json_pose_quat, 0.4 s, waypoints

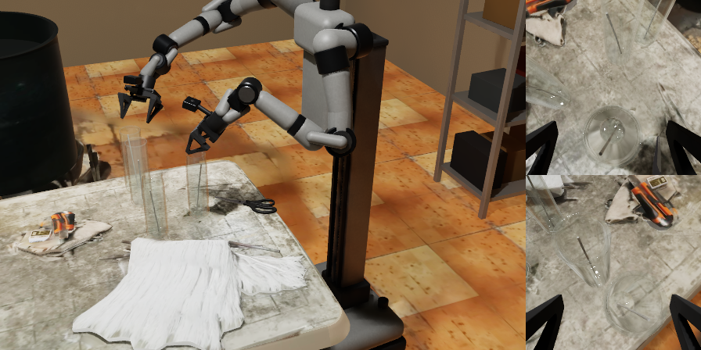R 589 -208 260, 50 49 -72, 72 -69 3, 86. L 478 20 248, 51 -44 -74, -66 -75 0, 89. Base. Camera 1041 1643 1120, -38 -78 -50, -90 43 0
{"right": {"position": [0.589, -0.208, 0.260], "rotation": [0.134, -0.851, -0.370, -0.349], "gripper": 0.086}, "left": {"position": [0.478, 0.020, 0.248], "rotation": [0.127, 0.873, -0.328, 0.338], "gripper": 0.089}, "base": [0.000, 0.000, 0.000]}

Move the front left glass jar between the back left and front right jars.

{"right": {"position": [0.570, -0.259, 0.272], "rotation": [0.081, -0.895, -0.190, -0.395], "gripper": 0.087}, "left": {"position": [0.477, 0.019, 0.250], "rotation": [0.128, 0.873, -0.325, 0.340], "gripper": 0.090}}
